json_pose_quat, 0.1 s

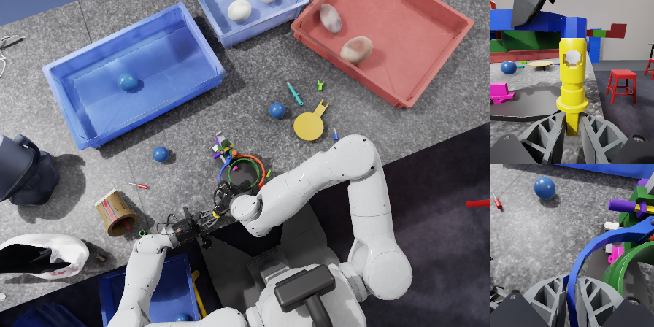R 388 68 161, 59 19 -79, 30 -95 0, 8. L 329 130 64, 5 -99 -15, -100 -5 -2, 11. Camera 191 77 1257, 22 -10 -97, -41 -91 0
{"right": {"position": [0.388, 0.068, 0.161], "rotation": [0.050, -0.935, -0.143, -0.321], "gripper": 0.008}, "left": {"position": [0.329, 0.130, 0.064], "rotation": [0.446, 0.543, -0.527, 0.478], "gripper": 0.011}}

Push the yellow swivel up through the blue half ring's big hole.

{"right": {"rotation": [0.050, -0.935, -0.143, -0.322], "gripper": 0.000}, "left": {"position": [0.329, 0.115, 0.063], "rotation": [0.448, 0.542, -0.528, 0.477], "gripper": 0.000}}
